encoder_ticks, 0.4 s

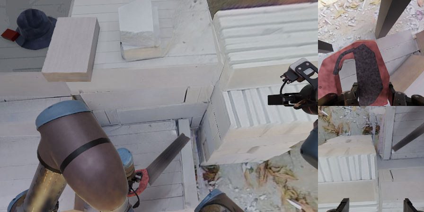R joints 44 -126 110 -95 -71 -41, 378 -385 926, 47 -2 -88, 2 100 -1, 88. L joints 35 -53 147 -181 -93 -37, 280 122 348, -6 2 -100, 29 96 0, 50. Camera 69 1 1480, 47 -3 -88, -4 -100 2
2553,619,3294,967,1238,1583,88,2446,1450,3717,-8,995,1621,50

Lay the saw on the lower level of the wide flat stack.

2553,619,3294,967,1238,1583,88,2510,1212,3760,191,998,1679,11
